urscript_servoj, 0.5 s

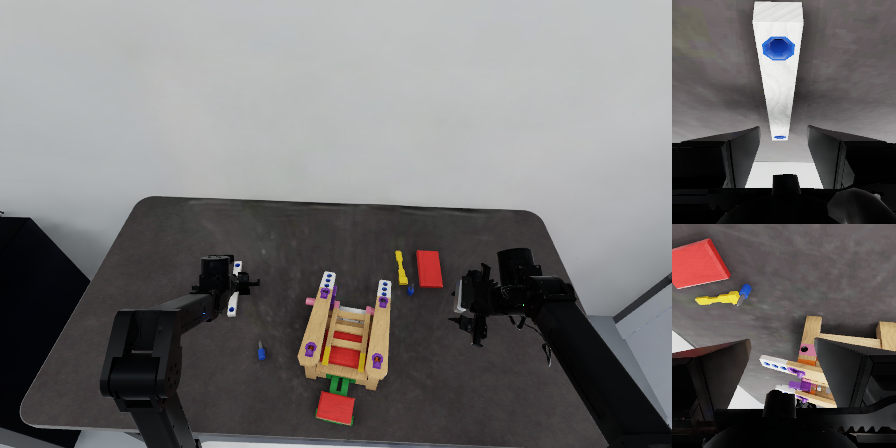R joints 3 83 72 -55 -23 -69, 332 -222 172, 33 41 -85, -94 27 -23, 55. L joints 3 107 55 6 -3 -3, 466 338 28, 69 9 -72, -13 99 1, 41. Camera -55 41 886, 66 1 -75, 4 -100 2
servoj([0.0561, 1.4419, 1.2538, -0.9562, -0.3967, -1.1993]) # right
rq_move(96) # right
servoj([0.0542, 1.8594, 0.9630, 0.1066, -0.0577, -0.0578]) # left
rq_move(136) # left

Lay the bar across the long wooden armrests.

rq_move(93) # right
servoj([0.0548, 1.8598, 0.9725, 0.1151, -0.0458, -0.0552]) # left
rq_move(139) # left
